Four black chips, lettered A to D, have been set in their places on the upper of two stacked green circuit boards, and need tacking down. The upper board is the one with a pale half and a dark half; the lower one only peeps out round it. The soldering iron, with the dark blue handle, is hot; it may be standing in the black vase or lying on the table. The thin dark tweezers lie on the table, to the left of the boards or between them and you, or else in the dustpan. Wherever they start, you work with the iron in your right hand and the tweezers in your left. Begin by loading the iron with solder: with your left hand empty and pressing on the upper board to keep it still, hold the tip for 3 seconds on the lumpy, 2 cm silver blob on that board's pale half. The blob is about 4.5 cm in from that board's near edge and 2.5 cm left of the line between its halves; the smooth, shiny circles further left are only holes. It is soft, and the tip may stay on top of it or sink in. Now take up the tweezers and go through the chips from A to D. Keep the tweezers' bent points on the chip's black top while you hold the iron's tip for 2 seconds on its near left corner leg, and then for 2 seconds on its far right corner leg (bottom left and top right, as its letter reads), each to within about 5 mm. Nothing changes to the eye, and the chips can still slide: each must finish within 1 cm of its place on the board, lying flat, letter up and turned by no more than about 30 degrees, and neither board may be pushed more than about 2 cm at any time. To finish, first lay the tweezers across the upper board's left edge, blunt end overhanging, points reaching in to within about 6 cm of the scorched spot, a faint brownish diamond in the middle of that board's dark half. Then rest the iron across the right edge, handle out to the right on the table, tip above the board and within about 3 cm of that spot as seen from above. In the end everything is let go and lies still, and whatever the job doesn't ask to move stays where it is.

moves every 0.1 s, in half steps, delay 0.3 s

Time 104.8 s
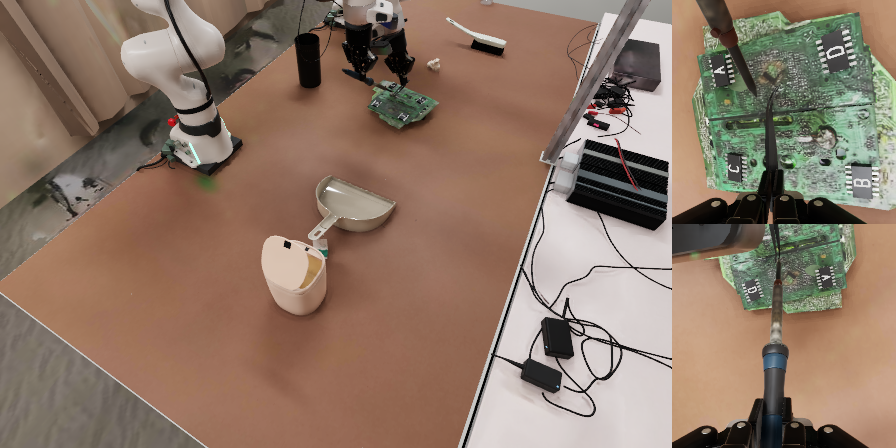C552 R509667524505599509562504422019e399550520 L552695559531593482441534573006e550569668

R465532513490502500490 L485514511
R482534509491504502490 L500514508
R487536502495504505490 L504514509
R488536498495504505490 L501512506
R487536493497504505490 L497506504
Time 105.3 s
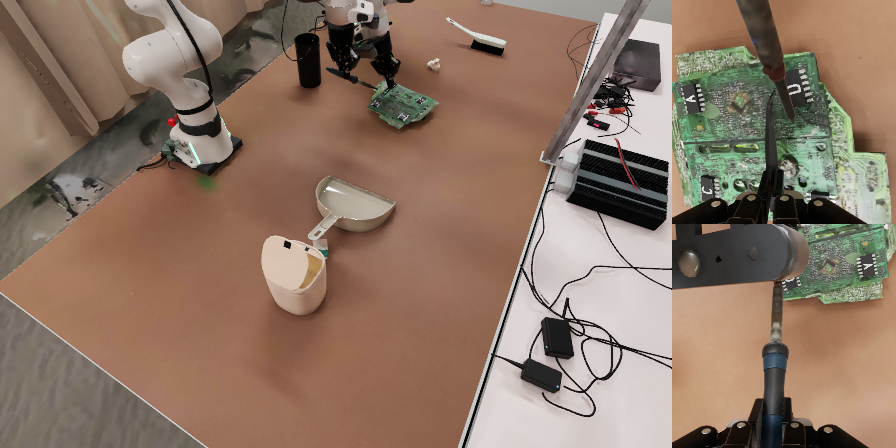C552 R502669530506600507564501423019e392551523 L545697560532593483441533573006e548570667

R487536493499504506490 L493502503
R485536495498504508490 L494498501
R482534496498504508490 L494496501
R482532496500504508490 L494496501
R482528496500504508490 L494496501
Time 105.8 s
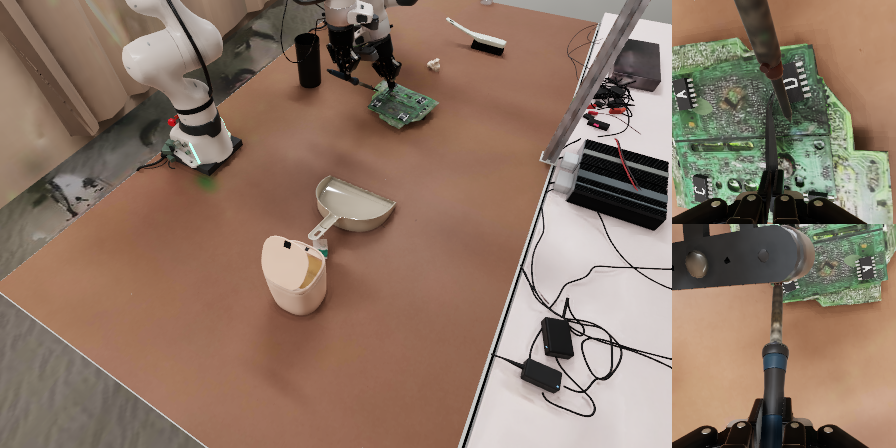C552 R503671531508600505564499423019e392551524 L546699560532593484441533573006e548570666

R482526496498504508490 L494496501
R484526497498504508490 L496496501
R484526497498504508490
R487522495499502506490
R491514494 L504496503
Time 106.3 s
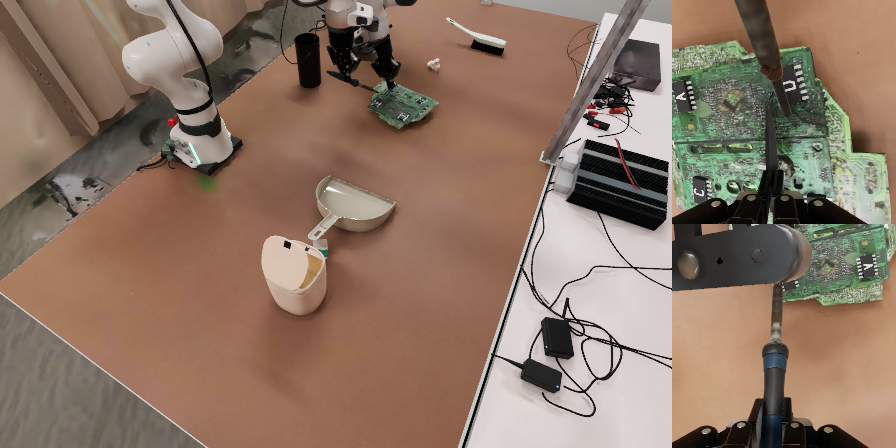C552 R502673531507600505563500422019e394551524 L545699560532593484441533574006e548570666

R495508497 L504496503
R498502498 L504496503
L502496502
L502496500
R500496498
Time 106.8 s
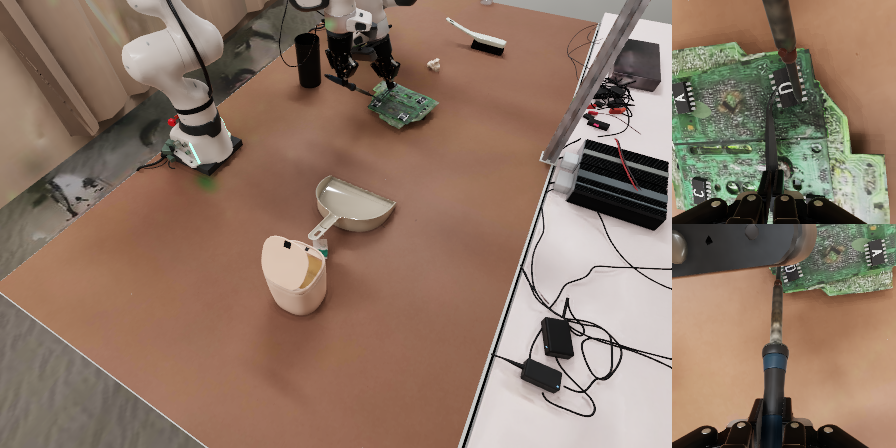C552 R501676530504600506562502422019e395550522 L545699560532593484441533574006e548570666

hold
hold
hold
hold
hold
